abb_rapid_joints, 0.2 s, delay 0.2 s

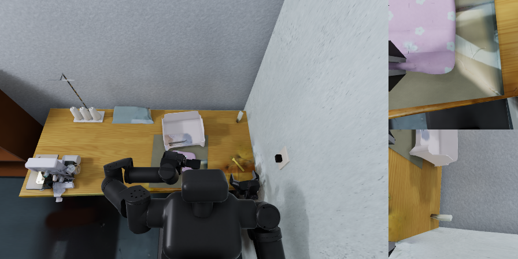R joints 68 -9 -5 -150 -9 1 3, 257 -220 177, 96 15 -24, 15 -99 -1, 107. L joints -48 43 -87 -136 -48 83 -95, 282 110 74, -1 -7 -100, -99 13 0, 9. Camera -131 35 1338, 48 0 -88, 1 -100 1
T_ROB_R: MoveAbsJ [68.1,-9.2,-5.2,-149.7,-8.7,1.1,3.3], vmax, fine, tool0;
T_ROB_R: g_MoveTo 106.6;
T_ROB_L: MoveAbsJ [-48.4,43.0,-87.0,-136.4,-48.1,83.1,-94.9], vmax, fine, tool0;
T_ROB_L: g_MoveTo 9.3;

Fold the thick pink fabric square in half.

T_ROB_L: MoveAbsJ [-50.3,41.8,-84.6,-132.2,-39.5,79.8,-89.6], vmax, fine, tool0;
T_ROB_L: g_MoveTo 0.0;
